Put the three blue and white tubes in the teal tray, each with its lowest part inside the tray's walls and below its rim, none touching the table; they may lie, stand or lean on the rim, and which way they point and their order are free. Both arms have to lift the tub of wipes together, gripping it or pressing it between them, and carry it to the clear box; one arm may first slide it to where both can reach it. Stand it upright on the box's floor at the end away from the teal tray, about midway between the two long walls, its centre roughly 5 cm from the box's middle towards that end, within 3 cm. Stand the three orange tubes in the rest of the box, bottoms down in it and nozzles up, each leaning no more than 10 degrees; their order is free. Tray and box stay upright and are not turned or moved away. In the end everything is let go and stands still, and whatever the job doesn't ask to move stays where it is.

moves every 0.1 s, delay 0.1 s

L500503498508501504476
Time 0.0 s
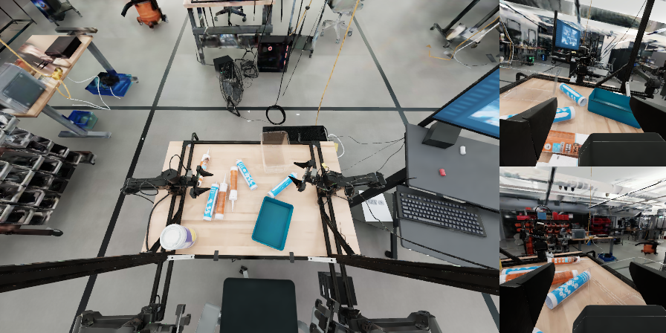C565 R552706337409489539540499592080 L447711322600497499498480402080

L501506497515503508476
L501511495526506513485
L500515494532509517500
L498517492535513518500
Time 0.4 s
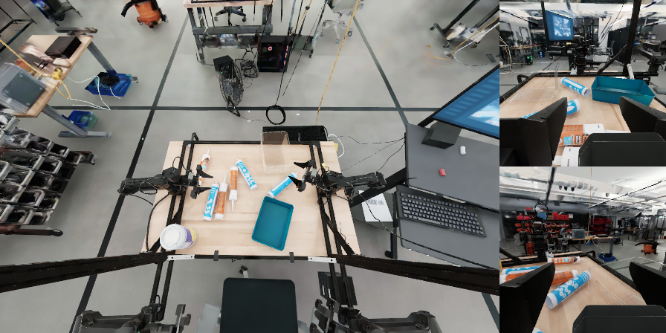C565 R552706337409489539540499592080 L447714320599511493493505400057

L497517493534515517500
L496518492533519517500
L494518492531522517500
L492518492528526516500
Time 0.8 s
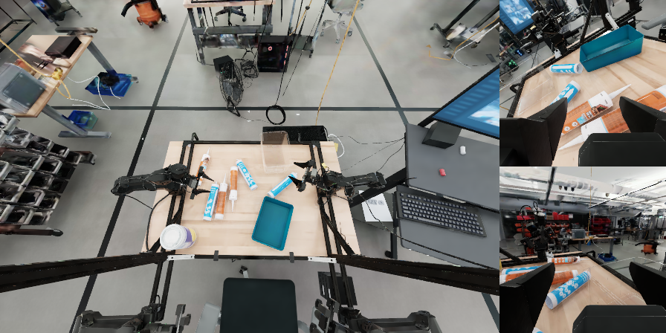C565 R552706337409489539540499592080 L446721317590540483465544417057

L491519491525529516500
L489519491520532514500
L488518490517533513500
L487517490510534511500
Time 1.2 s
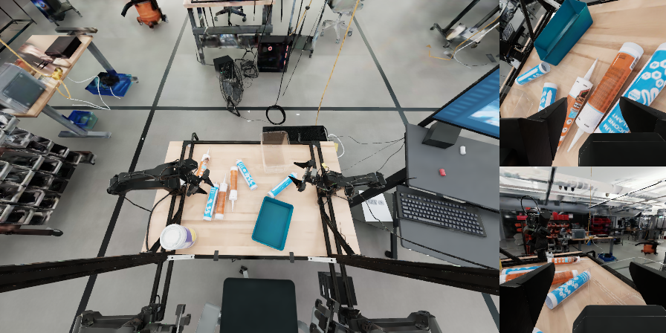C565 R552706337409489539540499592080 L442728313568565466428554457057

L486517491506534510500
L485516491498533508500
L484516490494532507500
L486517488489527506500
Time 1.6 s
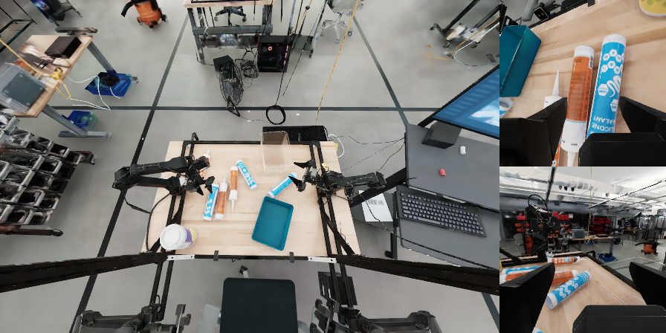C565 R552706337409489539540499592080 L436735309537574444410543498057

L486519487486523505500
L494517489490512503500
L500514492496504501500
L502508496
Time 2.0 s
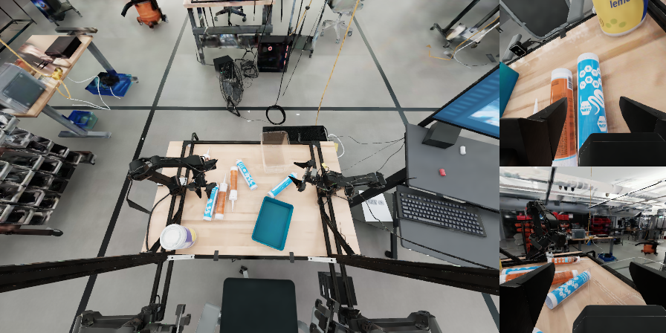C565 R552706337409489539540499592080 L433742304517566426409540515057

L500503499
hold
hold
hold
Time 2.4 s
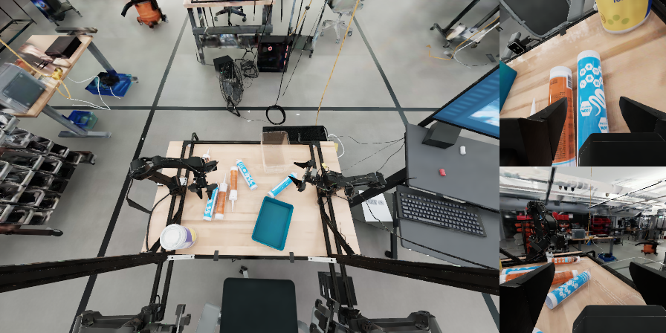C565 R552706337409489539540499592080 L433743304517566427409540515057

L501504497
L502508495
L505518489499500501500
L507526485
L508527485
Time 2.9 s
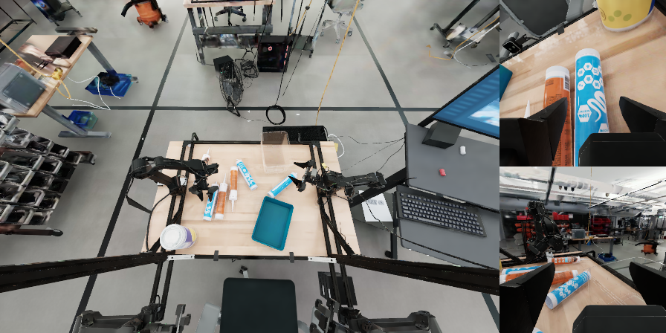C565 R552706337409489539540499592080 L434748301516565426409539515057

L509524488
L506518491
L503513493
L502506497499499500460
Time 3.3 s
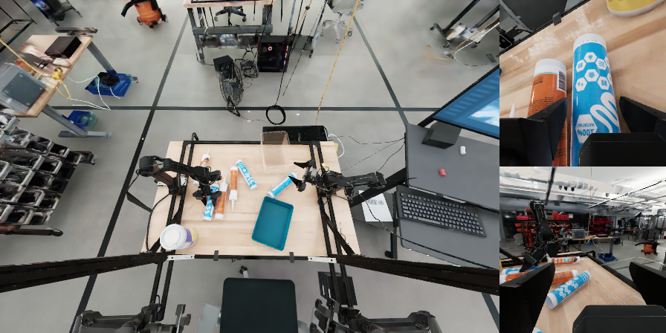C565 R552706337409489539540499592080 L437756297516566426409539515057

L500502500499499500460
L499500500500500500460
L500500500500500500460
L500500500500500500460
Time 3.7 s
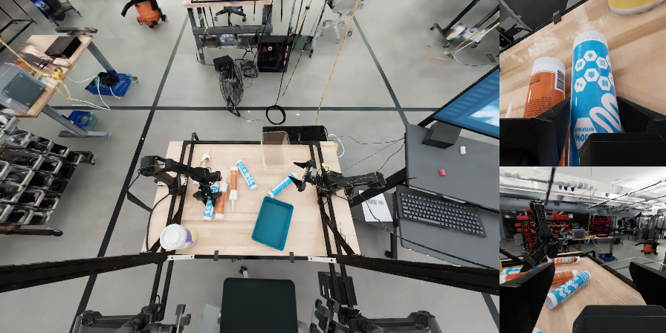C565 R552706337409489539540499592080 L437757296517565426409539514047

hold
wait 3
L498494500
L497487501
L497475501500499501490
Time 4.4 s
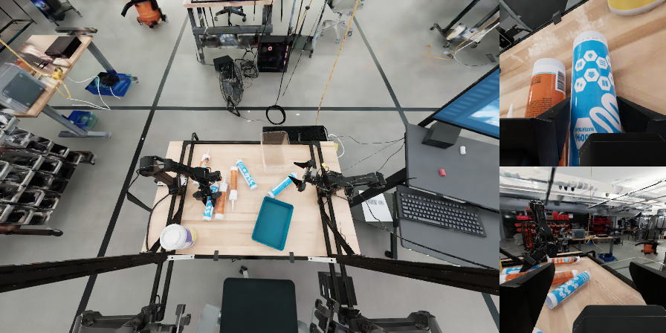C565 R552706337409489539540499592080 L437756296516565426409539514047

L498466500
L514463495500495503490
L528464490500491506490
L549468483500489505490
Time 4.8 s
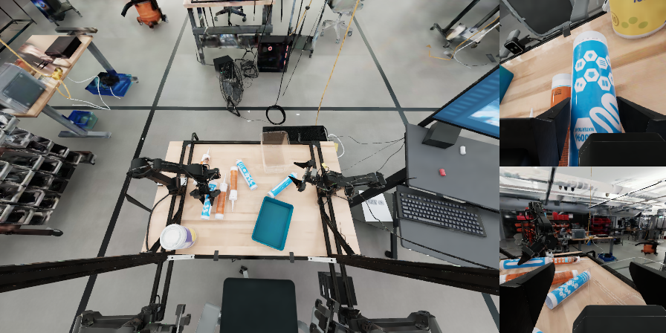C565 R552706337409489539540499592080 L439744295517566427407535510047

L560472478500489504490
L567476474498486503490
L568478473497484503490
L568480471496482503490
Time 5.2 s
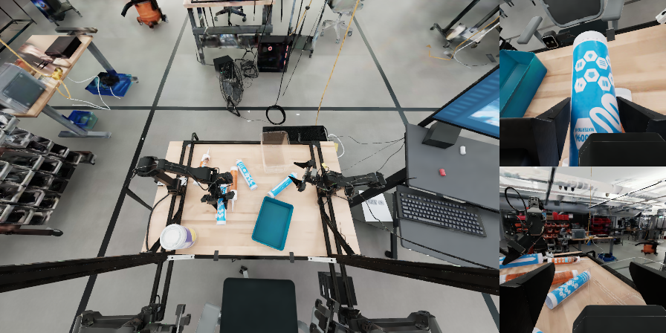C565 R552706337409489539540499592080 L463734287525567430404529493047

L568480471495481503490
L568479470492478503490
L567479469490477503490
L566478469487475503490
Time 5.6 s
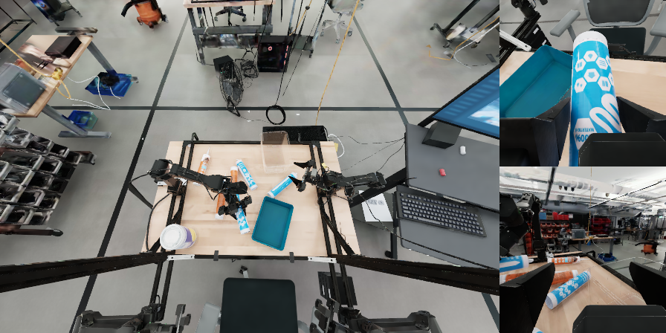C565 R552706337409489539540499592080 L490728275541564435409522465047

L566478468484474502490
L566477468481474501490
L566478467478473501490
L563479469475474499490
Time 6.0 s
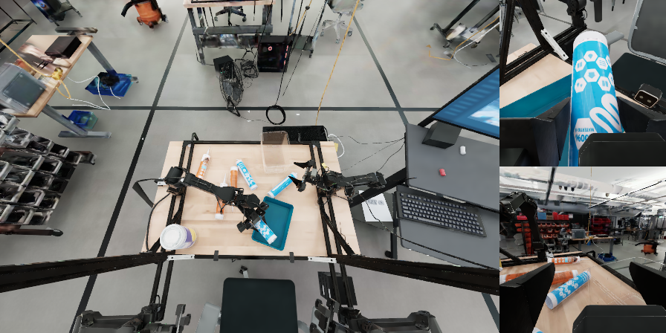C565 R552706337409489539540499592080 L517721263562553442428508431047

L559481470473475498490
L546490477476481497490
L533498483481486497490
L518508492490493498490
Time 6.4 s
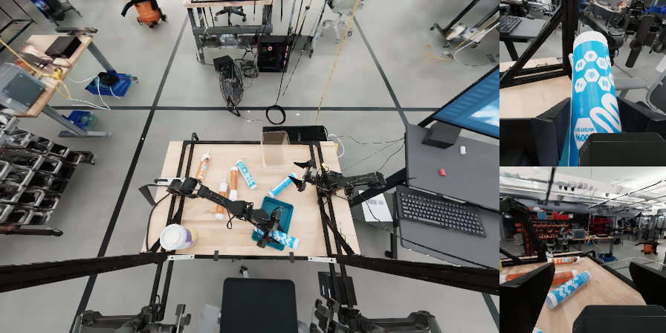C565 R552706337409489539540499592080 L538718252580534450453484413047

L507513497496497499490
L502507500
hold
L500496499
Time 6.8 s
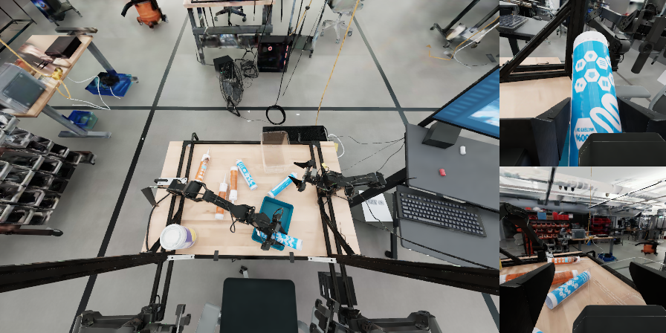C565 R552706337409489539540499592080 L541723250582531453457479412047

L500496499
L500496500
L500498500
hold
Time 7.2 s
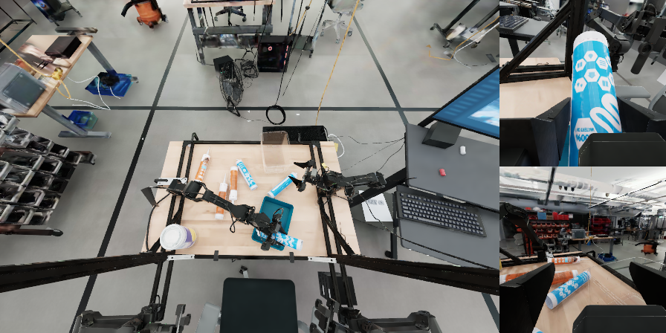C565 R552706337409489539540499592080 L541723250582531452457479412047

hold
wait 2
L502508501
L504517501
L503534501
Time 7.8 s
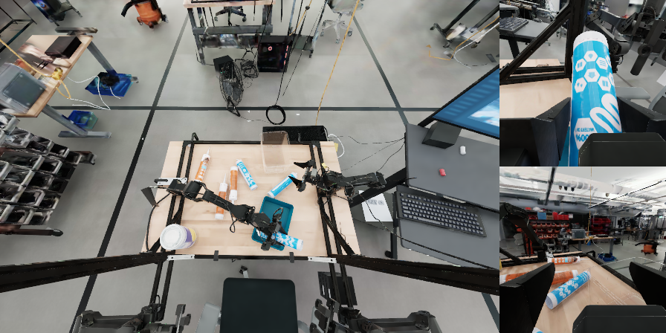C565 R552706337409489539540499592080 L541723250583530452457479412047

L502547501
L501542500
L501533500
L500519500
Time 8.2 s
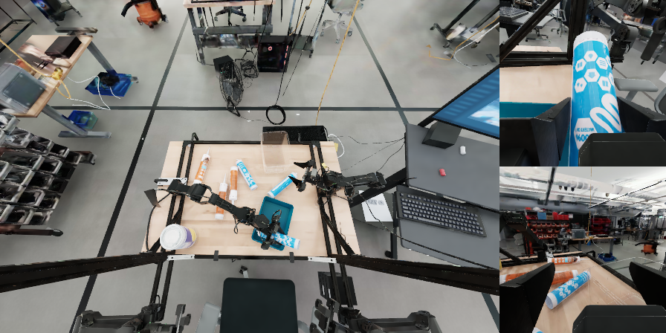C565 R552706337409489539540499592080 L542739251583531453457479412047

L500514500
L500508500500499500514
L499506500500499501514
L499507500501500501512
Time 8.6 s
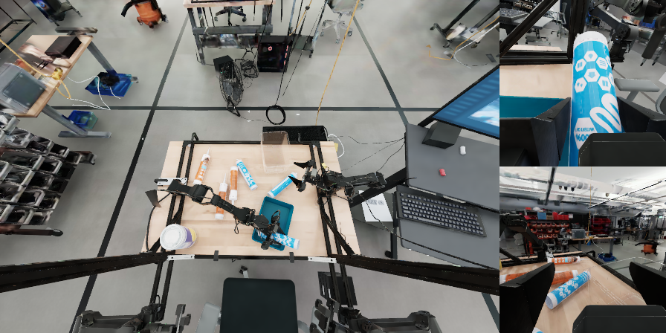C565 R552706337409489539540499592080 L542741251583528453457480412053

L499505500
L499504500
L499505501
L500503500
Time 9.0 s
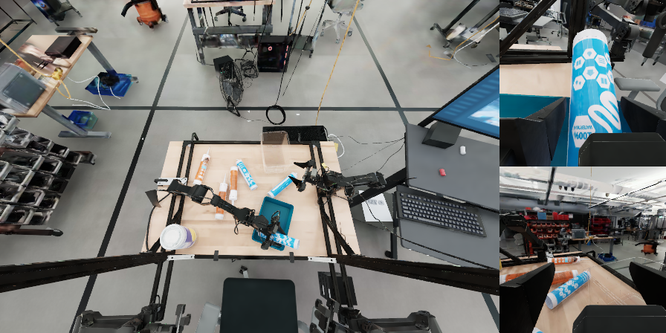C565 R552706337409489539540499592080 L542742251583529453457480412059

L500503500
L500502500
hold
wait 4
R497503499502500494488 L496497503
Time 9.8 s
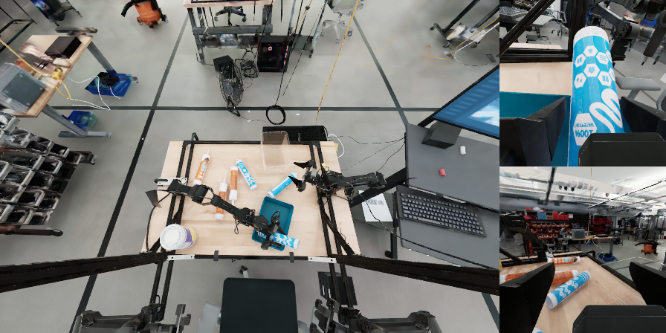C565 R552706337409489539540499592080 L542742251583529453457480412059

R494507498505499487488 L491495506
R490513495509497475492 L480487512
R487519493511495466500 L472479518
R488522491512492462500 L465481526500499507500
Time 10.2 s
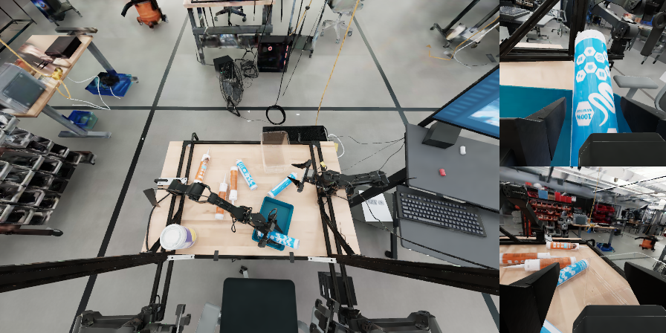C565 R549710336408508537535482592069 L536739254583530453457480412059

R490524491512491461500 L461486532500497513500
R493524490511489460500 L454492539496494521520
R496523489509488461500 L449498544493491525520
R498523489507487461500 L447500546490488526513
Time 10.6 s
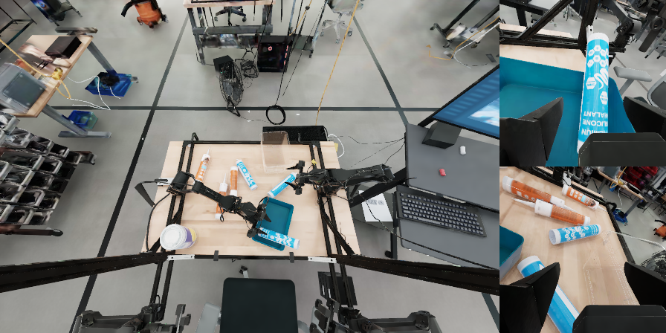C565 R546720332420552530504455589069 L520733268578545457468469410072

R499524488505486460500 L447500546490486525500
R500523488503485461500 L446500546489483524500
R502524487501485461500 L446501545489482522500
R502527489499486463500 L445500545489480520500
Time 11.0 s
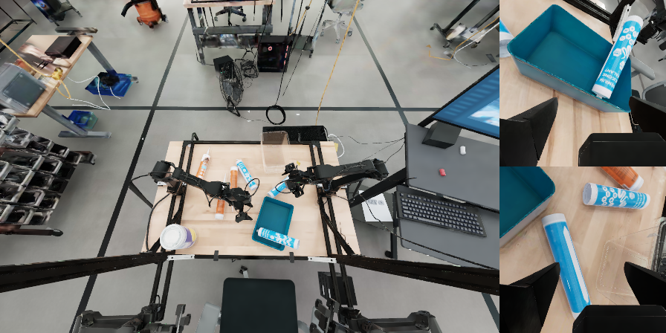C565 R546729328454586521461459583069 L498732286568565465501451413079

R501530490497487465500 L445500544489478518500
R500527495498492479500 L445500545489476517500
R498522500499497491500 L445500545489474515500
R499512502 L445500544490472512500
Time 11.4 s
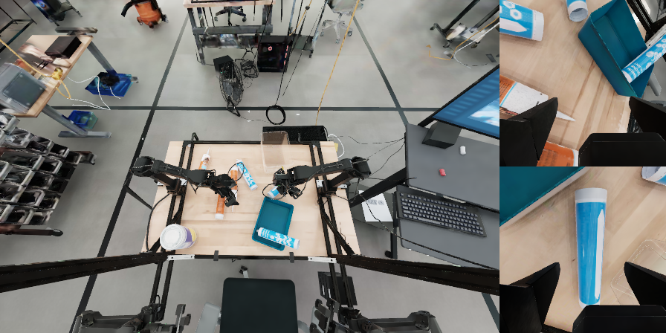C565 R546740325488598514438481576069 L476731304560576474540444428079

R500504501 L445500544490470510500
L450501540491471508500
L456501535493473506500
L470500523496481503500
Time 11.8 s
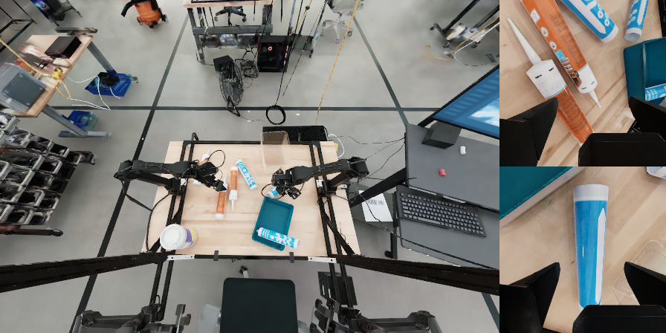C565 R546742325489598515438482576069 L455731320557581488571444458079

L481500515498488501500
L491500506499495500500
L497500502
hold
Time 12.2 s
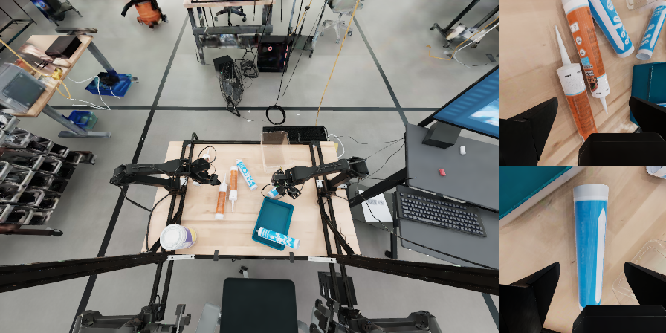C565 R546742325489598515438482576069 L448731326557582495578444471079

hold
hold
hold
R498509501
R496517503
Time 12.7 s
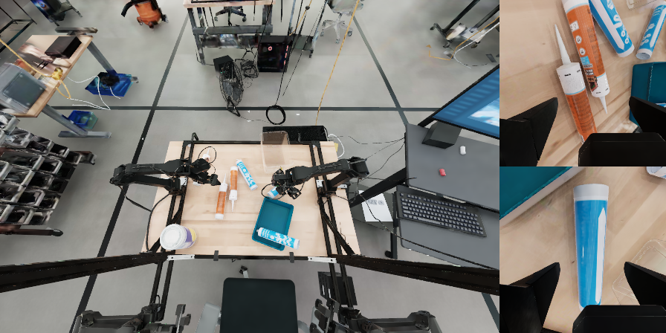C565 R546742325489598515438482576069 L448731325557582495578444471079

R495530505500499501500
R493538507
R494533505
R495522503
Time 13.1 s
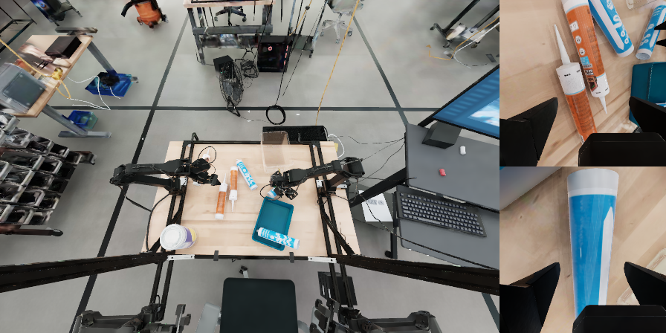C565 R544754327488598515438481576069 L448731325557582495578444471079

R497510501501500500460
R500504501501500500460
R500501500500500500460
R500500500500500500460
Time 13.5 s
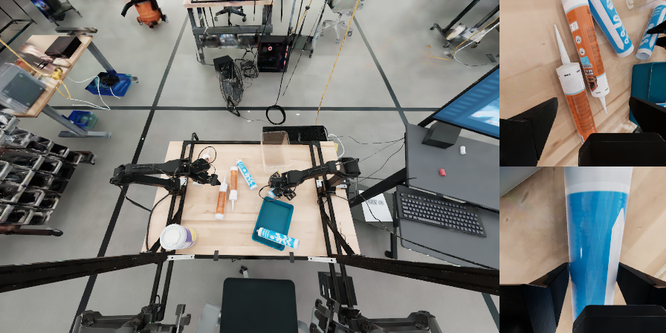C565 R543758327488598515437481576047 L448731325557582495578444471079

R500500500500500500460
R500500500500500500460
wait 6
R501492500
R501484499
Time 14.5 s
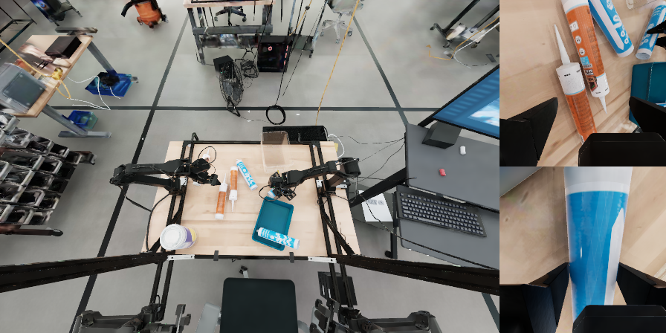C565 R543758327488598515437481576047 L448731325557582495578444471079

R499466498499508503490
R499454497499515505490
R486448487497526511490
R477451477495532515490
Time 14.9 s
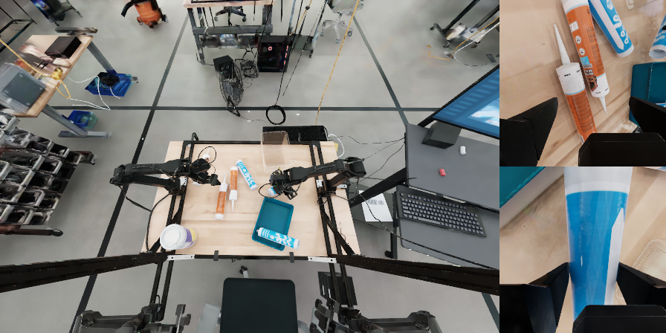C565 R543744326486598516449479584047 L448731325557582495578444471079

R468454464491535518490
R465456456489534519490
R463461453487532519490
R464464453486531520490
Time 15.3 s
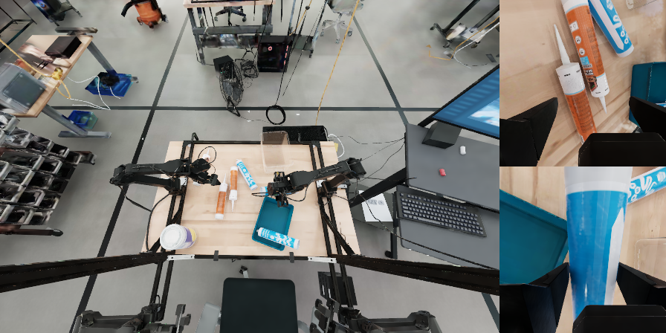C565 R530727311471594516498483599047 L448731325557582495578444471079

R471477463487525516490
R478489471490519512490
R489503486495510506490
R496510495498503503490
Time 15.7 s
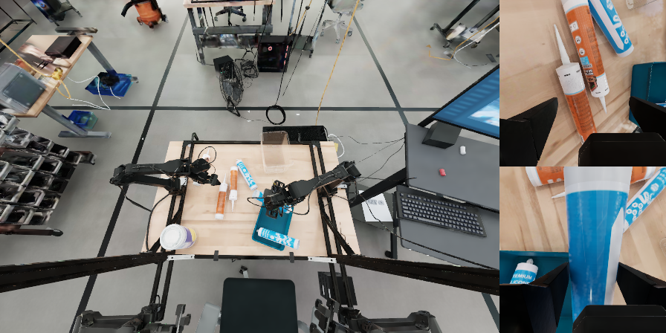C565 R520720298458589515531499595047 L448731325557582495578444471079

R499508500
R499502500
R499498500
R500498500
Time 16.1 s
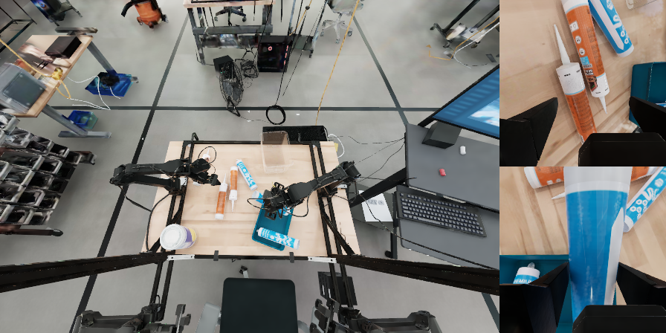C565 R519723297457589515533500594047 L448731325557582495578444471079

R500498499
R500498499
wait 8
R500508499
R500515499501499500490
R499530499
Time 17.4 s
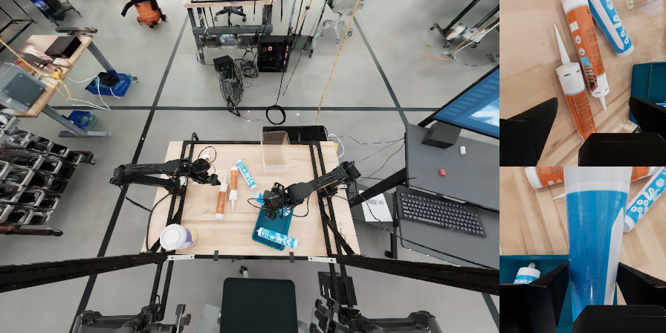C565 R519724297456589514533501595047 L448731325557582495578444471079

R499540499
R499537500
R500528500
R499518500
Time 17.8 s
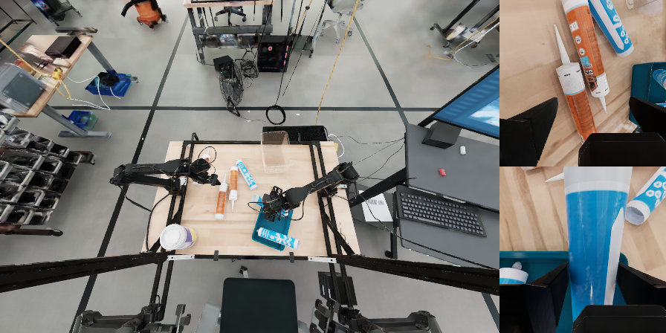C565 R519738297456589515532500595047 L448731325557582495578444471079

R499513500
R500507500500500500514
R500503500500500500514
R500500501501500500512
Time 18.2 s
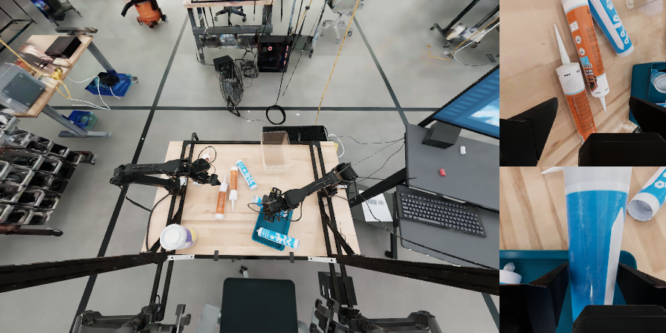C565 R519742296456589514532501595058 L448731325557582495578444471079

hold
hold
hold
hold
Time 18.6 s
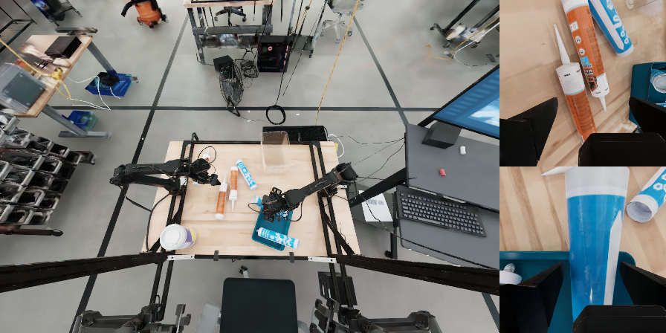C565 R519742297456588515532500595059 L448731325557582495578444471079

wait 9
R504493499
R508485497
R514474496499501499500
R517468496
R507466508499509500500
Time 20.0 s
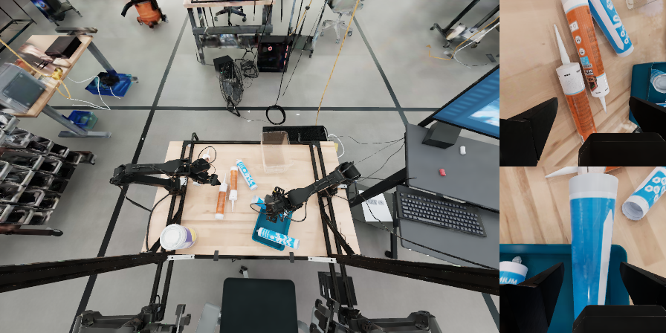C565 R523735296457589515532499595059 L448731325557582495578444471079

R496470521499517499500
R482472540498528500500
R474474551498534500500
R466490554502532498509
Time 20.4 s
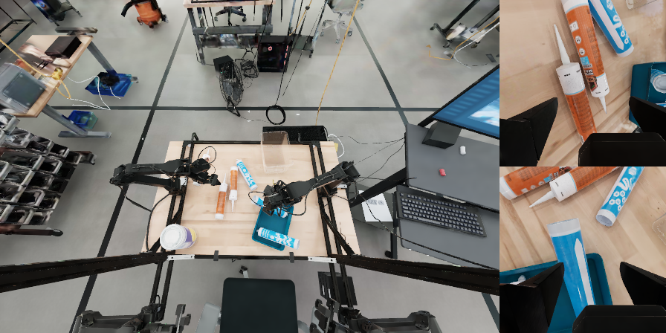C565 R519723306463589525557500582059 L448731325557582495578444471079

R462504550506526496509
R457521547509519493506
R455529548509515492500
R460534543508511494500
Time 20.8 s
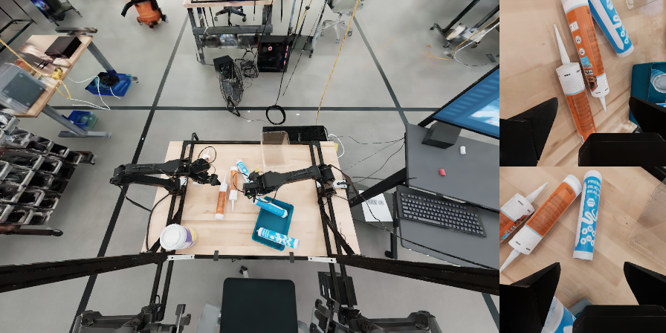C565 R503727326480588543581489558068 L448731325557582495578444471079

R467535537507508497500
R481527522504504499500
R492520512
R498510504
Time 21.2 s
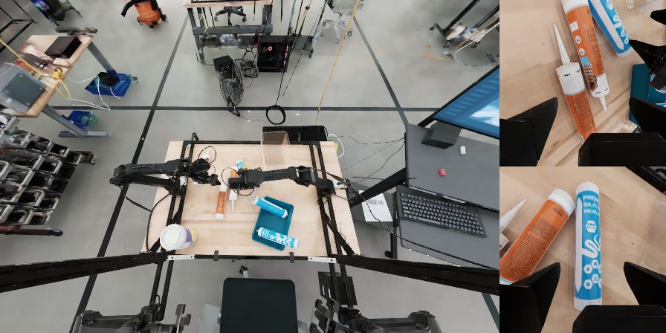C565 R493740339489585552585481549068 L448731325557582495578444471079

R499504501
hold
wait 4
R500508503
R500517507
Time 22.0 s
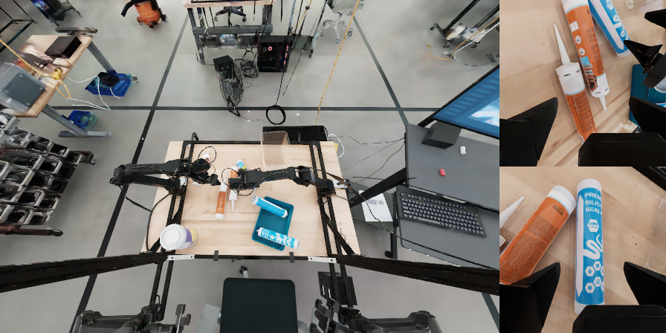C565 R493742339489585552585481549068 L448731325557582495578444471079

R500530511
R500538514
R500532511500501500500
R500523508
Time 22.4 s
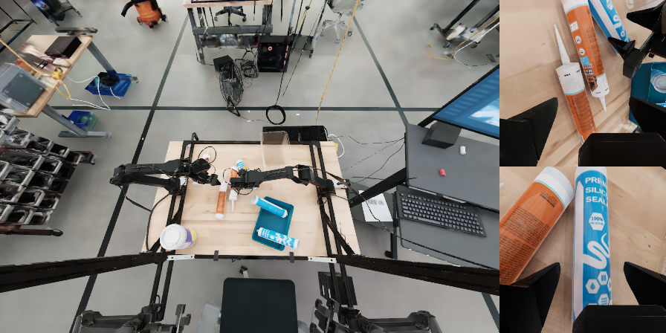C565 R493753343489585551585481549068 L448731325557582495578444471079

R500510503500500501460
R500504501500500500460
R501501501500500500460
R500500501500500500460
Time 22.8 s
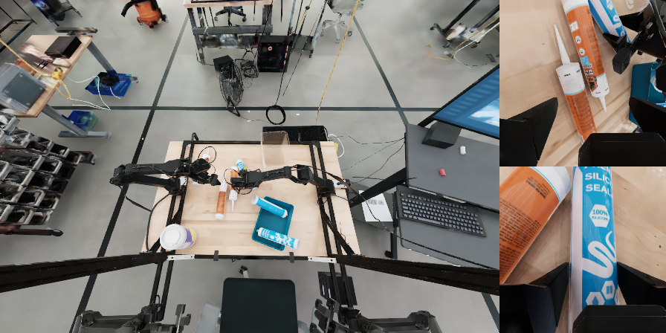C565 R493757345489585551585482549047 L448731325557582495578444471079

R500501500500500500460
R500500500500500500460
hold
hold
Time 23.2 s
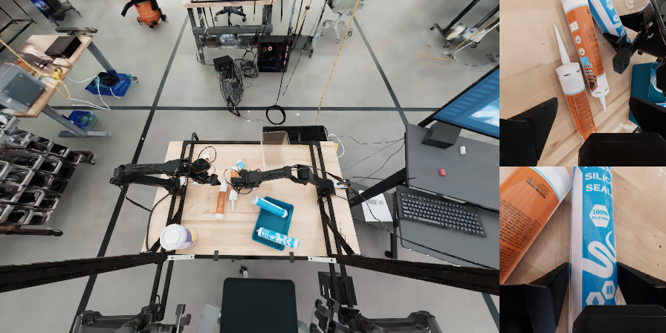C565 R493757345489585551585482549047 L448731325557582495578444471079

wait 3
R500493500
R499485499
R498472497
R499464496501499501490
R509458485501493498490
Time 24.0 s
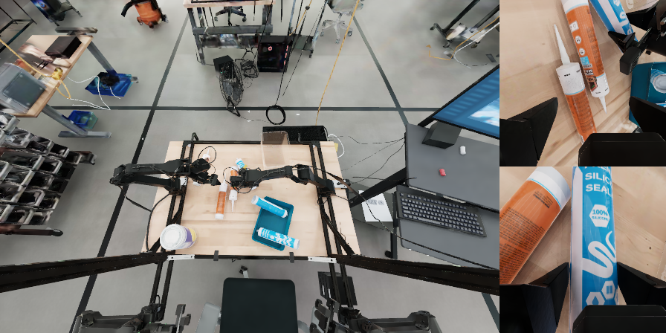C565 R493750344489585551585481549043 L448731325557582495578444471079

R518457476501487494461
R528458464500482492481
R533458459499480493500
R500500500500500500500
